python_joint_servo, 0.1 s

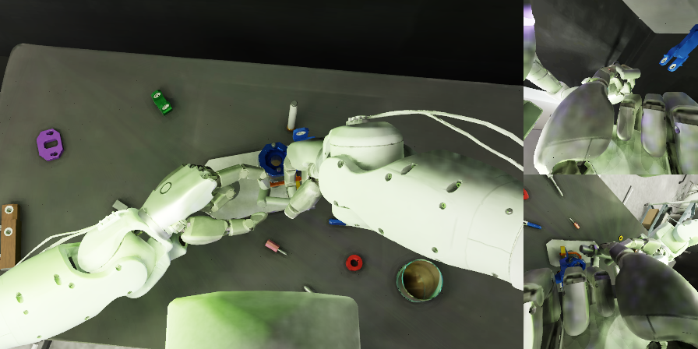R joints 153 -19 -57 114 -3 12 -21, 360 -42 281, -41 21 -89, -87 18 45, 11, tips -46 -82 194, -45 -99 194, -29 -73 101, -9 -77 96, 10 -85 87. L joints 60 -64 8 121 -76 -25 6, 363 2 286, 2 -93 -37, 96 -9 28, 32, tips -46 76 196, -45 117 195, -23 80 98, -2 81 92, 15 86 84. Camera 175 2 1053, 28 0 -96, 0 -100 0
right.servo_j([2.668, -0.333, -0.999, 1.985, -0.057, 0.212, -0.369])
right.gripper.move(0.011)
right.move_thumb(-0.046, -0.082, 0.194)
right.move_index(-0.045, -0.099, 0.194)
right.move_middle(-0.029, -0.073, 0.101)
right.move_ring(-0.009, -0.077, 0.096)
right.move_little(0.010, -0.085, 0.087)
left.servo_j([1.049, -1.108, 0.144, 2.115, -1.318, -0.444, 0.100])
left.gripper.move(0.032)
left.move_thumb(-0.046, 0.076, 0.196)
left.move_index(-0.045, 0.117, 0.195)
left.move_middle(-0.023, 0.080, 0.098)
left.move_ring(-0.002, 0.081, 0.092)
left.move_little(0.015, 0.086, 0.084)

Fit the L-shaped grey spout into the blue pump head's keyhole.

right.gripper.move(0.000)
left.servo_j([1.052, -1.063, 0.137, 2.103, -1.334, -0.447, 0.058])
left.gripper.move(0.031)
left.move_thumb(-0.046, 0.075, 0.196)
left.move_index(-0.045, 0.116, 0.195)
